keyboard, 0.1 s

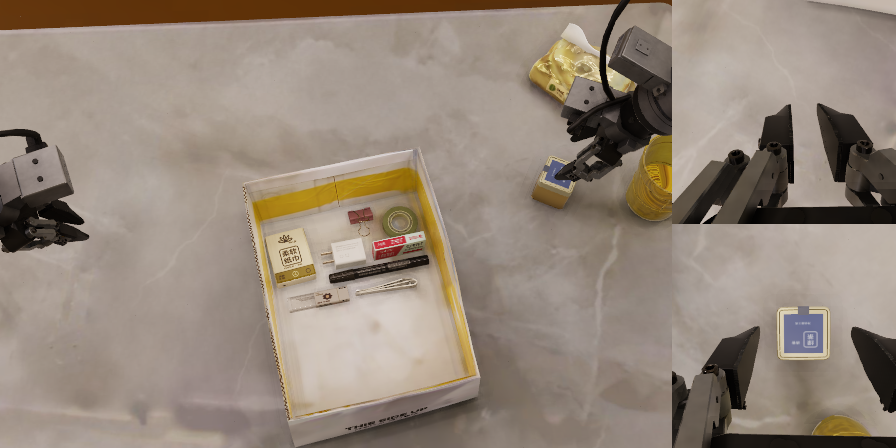R 302 962 517, -31 94 15, 43 0 90, 61. L -285 850 368, 38 91 17, 38 1 -93, 20. Camera 1064, 0 92 40, 100 0 0

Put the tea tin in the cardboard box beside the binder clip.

R> d1 f4 L> x1
